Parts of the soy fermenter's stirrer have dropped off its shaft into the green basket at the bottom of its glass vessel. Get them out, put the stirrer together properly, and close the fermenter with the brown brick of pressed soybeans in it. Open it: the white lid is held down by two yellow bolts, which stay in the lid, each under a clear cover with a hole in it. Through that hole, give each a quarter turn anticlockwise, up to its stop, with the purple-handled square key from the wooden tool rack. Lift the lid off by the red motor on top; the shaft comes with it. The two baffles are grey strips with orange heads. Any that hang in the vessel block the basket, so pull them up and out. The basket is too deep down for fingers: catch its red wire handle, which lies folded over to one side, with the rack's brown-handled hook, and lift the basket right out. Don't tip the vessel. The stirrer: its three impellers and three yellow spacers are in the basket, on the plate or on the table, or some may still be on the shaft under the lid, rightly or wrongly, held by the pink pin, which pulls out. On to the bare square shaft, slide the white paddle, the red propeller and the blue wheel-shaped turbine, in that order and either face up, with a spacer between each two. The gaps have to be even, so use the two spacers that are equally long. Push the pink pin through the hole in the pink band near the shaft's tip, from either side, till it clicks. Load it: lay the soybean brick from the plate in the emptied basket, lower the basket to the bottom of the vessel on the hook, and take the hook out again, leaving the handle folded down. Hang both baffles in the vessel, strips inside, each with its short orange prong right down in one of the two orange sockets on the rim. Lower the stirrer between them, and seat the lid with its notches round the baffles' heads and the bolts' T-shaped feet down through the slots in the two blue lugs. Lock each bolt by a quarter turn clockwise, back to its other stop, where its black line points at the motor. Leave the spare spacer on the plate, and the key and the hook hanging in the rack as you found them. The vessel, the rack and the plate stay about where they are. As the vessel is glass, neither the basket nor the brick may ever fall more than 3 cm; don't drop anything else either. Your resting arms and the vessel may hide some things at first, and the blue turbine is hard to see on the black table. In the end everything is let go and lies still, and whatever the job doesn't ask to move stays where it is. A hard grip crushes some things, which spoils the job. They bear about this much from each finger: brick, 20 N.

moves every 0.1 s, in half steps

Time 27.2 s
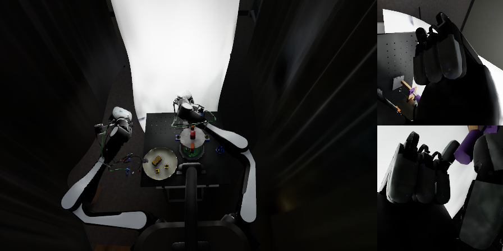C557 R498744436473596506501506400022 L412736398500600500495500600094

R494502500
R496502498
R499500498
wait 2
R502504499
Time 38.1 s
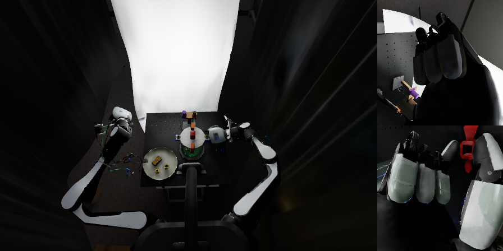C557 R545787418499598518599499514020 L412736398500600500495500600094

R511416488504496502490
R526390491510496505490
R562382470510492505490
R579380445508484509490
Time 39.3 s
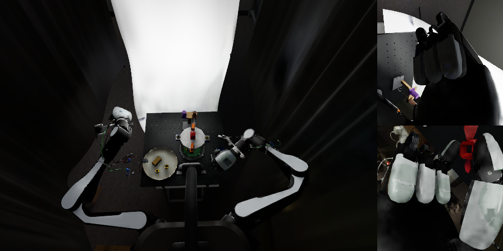C557 R540769369487598514566498575020 L412736398500600500495500600094

R452524423501468504490
R458532446500476506490
R479546476500488503490
R490554495
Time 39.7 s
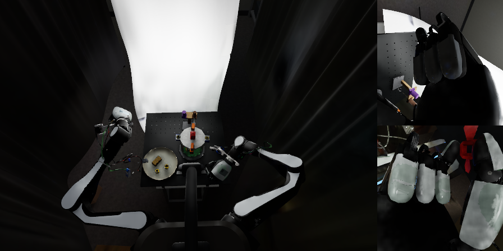C557 R533777358484598511553499585020 L412736398500600500495500600094

R497534505
R499510508
R498492510502504506490
R499488514502506506490
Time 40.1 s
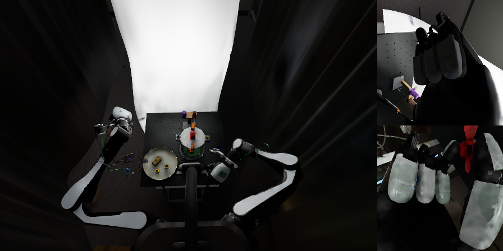C557 R533782357484598510553500585020 L412736398500600500495500600094

R502488514501506504490
R502490511
R502494509
R500496506
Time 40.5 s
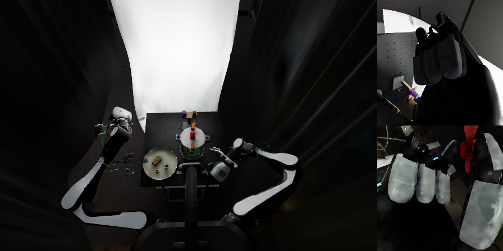C557 R533781358483598511554500584020 L412736398500600500495500600094

R500498503
R501498502
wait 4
R498518501504496502490
R497536503507490502490
R500542500503494497490
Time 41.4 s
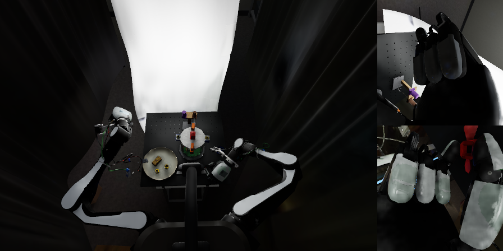C557 R534783360481597515552497585020 L412736398500600500495500600094

R496536495
R495520494
R496510495
R496504495
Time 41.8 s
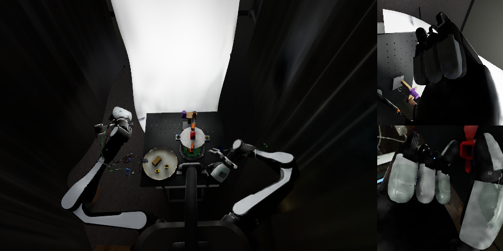C557 R533786360482597514551497586020 L412736398500600500495500600094

R497504497
hold
R500502497500498500518
R502502499500498500518
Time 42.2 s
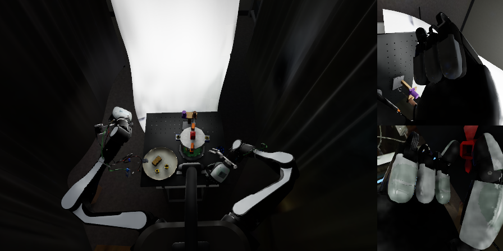C557 R533787359481597514551498586022 L412736398500600500495500600094

R502502499500498500513
R500500500500500500508
R501502502500500500506
R501502502502500499505
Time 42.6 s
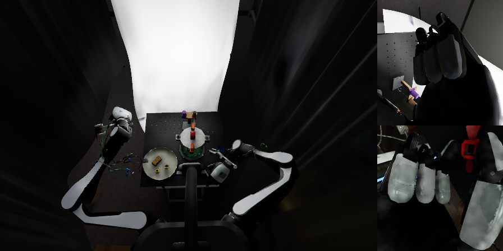C557 R533787359480597513550498586026 L412736398500600500495500600094

R500500503502500499505
R501500502500500500505
R501482502500502500505
R501462502500500500505
